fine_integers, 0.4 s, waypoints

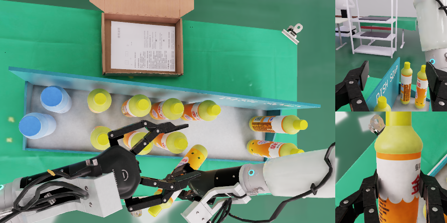R 279 -27 141, -22 42 -88, 76 63 11, 47. L 412 23 448, 22 -98 0, -98 -22 -1, 75. Camera 464 180 889, 2 -26 -96, -3 -96 26
27884,-2739,14117,-11222,-24767,-4211,4690,41186,2341,44763,13701,-11012,13770,7522

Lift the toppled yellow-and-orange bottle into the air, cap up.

32021,-4817,28635,-12968,-24030,-4352,3154,41184,2340,44747,13716,-11016,13761,7594
